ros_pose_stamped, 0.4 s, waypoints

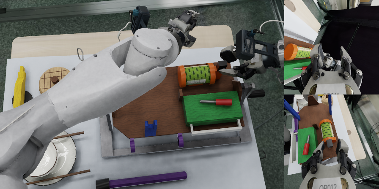R 529 -187 201, 17 83 -54, 98 -19 0, 39. L 602 -96 300, 67 -52 -53, 45 -29 85, 54. Camera 129 62 1014, 37 -3 -93, -7 -100 0
right_pose: {position: {x: 0.5293, y: -0.1867, z: 0.2006}, orientation: {x: -0.677, y: -0.557, z: -0.373, w: 0.305}}
right_gripper: {position: 0.0389}
left_pose: {position: {x: 0.6019, y: -0.0955, z: 0.2996}, orientation: {x: 0.777, y: 0.402, z: 0.203, w: 0.441}}
left_gripper: {position: 0.0545}

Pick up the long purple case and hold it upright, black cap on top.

right_pose: {position: {x: 0.5046, y: -0.2148, z: 0.2225}, orientation: {x: -0.668, y: -0.566, z: -0.367, w: 0.314}}
right_gripper: {position: 0.0400}
left_pose: {position: {x: 0.5552, y: -0.0703, z: 0.3326}, orientation: {x: 0.835, y: 0.207, z: 0.281, w: 0.424}}
left_gripper: {position: 0.0535}
